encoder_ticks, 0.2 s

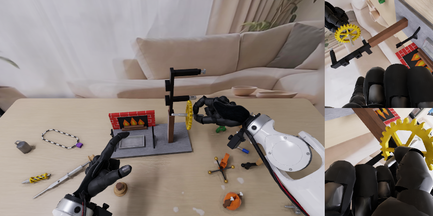R joints -80 -54 71 -92 -12 -15 11, 513 -107 234, 0 98 -18, -100 0 1, 6, tips -1 -144 195, 13 -153 193, -4 -123 119, -5 -129 104, 21 -117 96. L joints 116 -67 -73 -109 19 -8 11, 380 73 193, 26 -95 17, 95 23 -20, 94, tips -69 97 197, -43 217 202, -4 127 108, 4 136 94, 15 128 80. Camera 161 -10 622, 70 1 -72, 0 -100 -1
1135,1431,2853,1007,1916,1879,2169,6,-1,-144,195,13,-153,193,-4,-123,119,-5,-129,104,21,-117,96,3369,1286,1216,802,2267,1952,2178,94,-69,97,197,-43,217,202,-4,127,108,4,136,94,15,128,80

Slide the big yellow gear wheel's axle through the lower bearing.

1282,1410,2836,1223,1904,1684,2186,0,-2,-144,195,13,-153,193,-4,-123,119,-5,-129,104,21,-117,96,3369,1286,1216,802,2267,1952,2178,94,-69,97,197,-43,217,202,-4,127,108,4,136,94,15,128,80
